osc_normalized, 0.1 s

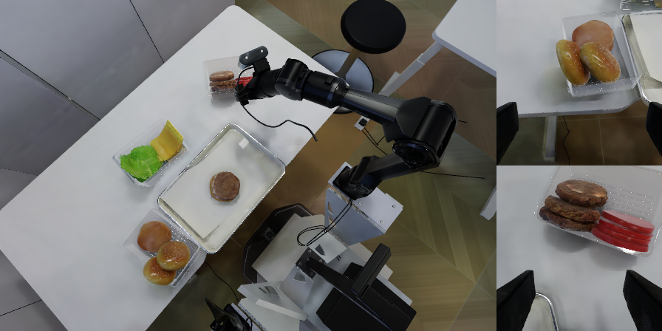R 416 -234 158, 58 -2 -81, -24 -96 -15, 71. L 95 289 168, 80 3 -61, 0 -100 -6, 100. Camera 161 42 759, 16 -18 -97, -73 -68 1

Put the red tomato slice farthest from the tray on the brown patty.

[-0.031, 0.040, -0.002, 0.007, -0.032, 0.045, -0.35, 0.000, 0.000, 0.000, 0.000, 0.000, 0.000, -1.00]
